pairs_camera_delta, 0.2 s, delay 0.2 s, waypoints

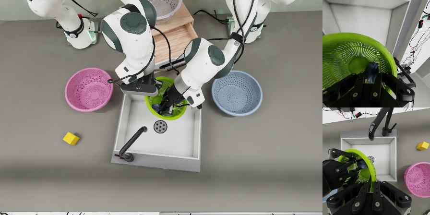R -57 -60 804, 4 45 89, -99 -9 9, 11. L -4 10 832, -49 48 72, -5 81 -58, 31. Camera 1026, -4 -34 -94

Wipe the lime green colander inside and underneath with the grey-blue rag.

R: position x=+0 y=-1 z=-4 rotation rx=+0.1 ry=+0.2 rz=+0.3 grip=-11 | L: position x=+49 y=-9 z=+30 rotation rx=+1.2 ry=+9.3 rz=-4.0 grip=-31
